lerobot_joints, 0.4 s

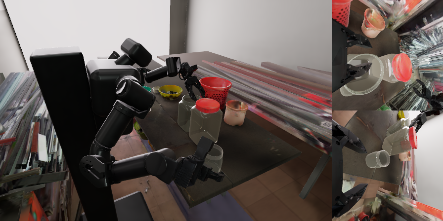R joints 35 -7 -58 -138 -5 40 74, 265 -436 139, 75 31 -58, 38 -92 -1, 103. L joints -51 35 -37 -102 4 40 -73, 531 49 212, 14 -70 -70, -98 -1 -19, 57. Camera -174 -873 762, 38 78 -50, 90 -43 1
{"right_j1.pos": 34.8, "right_j2.pos": -7.2, "right_j3.pos": -58.3, "right_j4.pos": -138.4, "right_j5.pos": -5.0, "right_j6.pos": 39.9, "right_j7.pos": 73.5, "right_grip.pos": 100, "left_j1.pos": -50.9, "left_j2.pos": 35.3, "left_j3.pos": -37.4, "left_j4.pos": -101.7, "left_j5.pos": 4.1, "left_j6.pos": 39.9, "left_j7.pos": -72.9, "left_grip.pos": 56}

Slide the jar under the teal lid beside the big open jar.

{"right_j1.pos": 34.8, "right_j2.pos": -7.2, "right_j3.pos": -58.3, "right_j4.pos": -138.4, "right_j5.pos": -5.0, "right_j6.pos": 39.9, "right_j7.pos": 73.5, "right_grip.pos": 100, "left_j1.pos": -51.9, "left_j2.pos": 35.2, "left_j3.pos": -37.2, "left_j4.pos": -102.2, "left_j5.pos": 4.2, "left_j6.pos": 41.2, "left_j7.pos": -73.7, "left_grip.pos": 58}
